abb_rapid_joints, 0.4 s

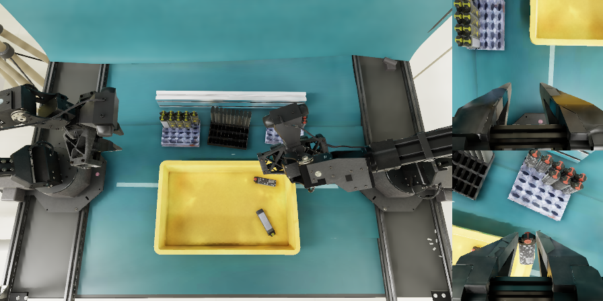R joints 9 1 23 -31 74 91, 52 -136 144, 52 -1 -86, 27 -95 17, 19. L joints 18 -46 45 -7 68 18, 43 260 213, 1 -41 -91, -100 -2 0, 31. Camera -158 24 806, 29 -1 -96, 0 -100 1
T_ROB_R: MoveAbsJ [9.0,1.3,22.9,-30.7,74.2,91.1], vmax, fine, tool0;
T_ROB_R: g_MoveTo 18.6;
T_ROB_L: MoveAbsJ [18.2,-46.0,44.7,-7.3,68.1,18.0], vmax, fine, tool0;
T_ROB_L: g_MoveTo 31.4;

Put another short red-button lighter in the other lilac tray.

T_ROB_R: MoveAbsJ [13.5,4.2,23.6,-40.1,79.6,113.6], vmax, fine, tool0;
T_ROB_R: g_MoveTo 4.3;
T_ROB_L: g_MoveTo 32.0;
